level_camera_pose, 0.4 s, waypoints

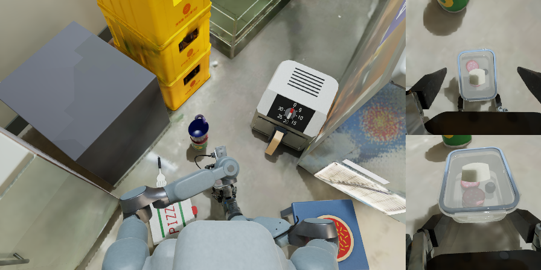R 82 1434 301, -21 61 76, 97 0 26, 82. L 69 1318 366, -5 95 30, 98 -2 21, 100. Camera 1449, -1 93 37, 100 1 0
R521859325479561576597500526082 L517829342495595530598498521100

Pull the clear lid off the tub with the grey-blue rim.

R521859325479561576597500526041 L518840332494598521597500526101
